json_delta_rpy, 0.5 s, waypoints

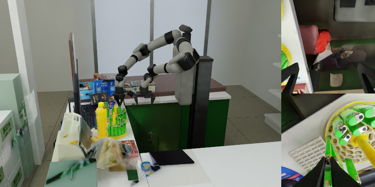R 457 29 106, 0 0 -100, 43 90 0, 9. L 296 185 154, -3 1 -100, -100 -1 3, 89. Camera 501 1795 830, -10 -93 -34, -99 11 0

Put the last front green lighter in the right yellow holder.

{"right": {"position": {"x": -2.9, "y": 2.5, "z": -6.9}, "rotation": {"roll": -0.1, "pitch": 0.4, "yaw": -0.3}, "grip": 0.02}}
